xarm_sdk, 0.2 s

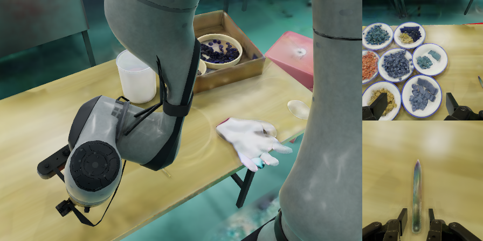R 363 11 20, 44 8 -90, 22 -98 2, 36. L 348 361 404, 48 -1 -87, -1 -100 1, 88. Camera -43 -1 702, 54 -35 -76, -54 -84 1
right.set_servo_cartesian([363.1, 11.0, 20.1, 178.9, -26.3, 13.2])
right.set_gripper_position(349)
left.set_servo_cartesian([348.3, 360.6, 404.0, 179.4, -29.0, -0.5])
left.set_gripper_position(850)

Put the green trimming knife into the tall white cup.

right.set_servo_cartesian([365.2, 13.8, 3.1, 179.4, -25.6, 12.7])
right.set_gripper_position(352)
